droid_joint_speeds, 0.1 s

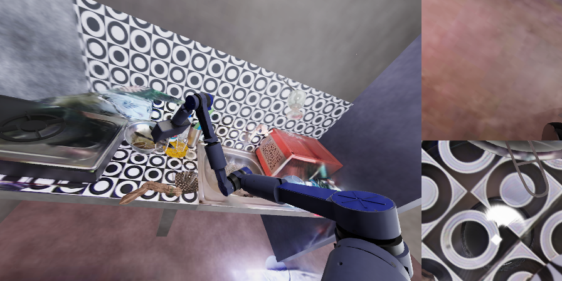R joints -19 78 82 -93 19 110 1, 728 -310 219, 40 8 -91, 18 -98 0, 70. L joints 74 89 -78 -82 10 46 -18, 390 425 -244, 42 0 -91, 1 -100 0, 82. Base. Head -41 44. Camera 243 -38 685, 50 -64 -58, -58 -75 32

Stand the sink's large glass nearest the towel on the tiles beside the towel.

[0.27, 0.44, -0.30, 0.54, -0.21, -0.27, 0.01, 0.31, 0.00, 0.00, 0.00, 0.00, 0.00, 0.00, 0.00, 0.00, 0.000, 0.000, 0.00, 0.00, 0.00]
